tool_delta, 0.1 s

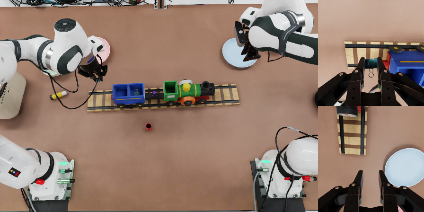R 373 792 542, 1 100 0, -11 0 99, 31. L -298 887 486, 3 100 -1, 100 -3 8, 26. Camera 1035, -1 93 36, 100 1 0

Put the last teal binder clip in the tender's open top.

R500500500500500500501 L462563473504501501474
